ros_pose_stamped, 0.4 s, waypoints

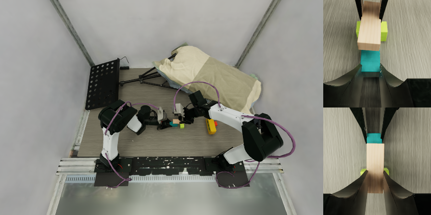R 242 -82 64, 4 70 -72, 100 -1 4, 24. L 243 -23 17, 2 -98 -20, -100 -2 0, 26. Camera -110 13 854, 49 2 -87, -1 -100 -3
right_pose: {position: {x: 0.2423, y: -0.0820, z: 0.0643}, orientation: {x: -0.652, y: -0.658, z: -0.281, w: 0.250}}
right_gripper: {position: 0.0242}
left_pose: {position: {x: 0.2431, y: -0.0228, z: 0.0174}, orientation: {x: 0.554, y: -0.543, z: 0.449, w: 0.443}}
left_gripper: {position: 0.0257}

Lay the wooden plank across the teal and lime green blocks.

right_pose: {position: {x: 0.2414, y: -0.0831, z: 0.0451}, orientation: {x: -0.663, y: -0.656, z: -0.252, w: 0.258}}
right_gripper: {position: 0.0459}
left_pose: {position: {x: 0.2412, y: -0.0211, z: 0.0145}, orientation: {x: 0.562, y: -0.541, z: 0.440, w: 0.445}}
left_gripper: {position: 0.0000}
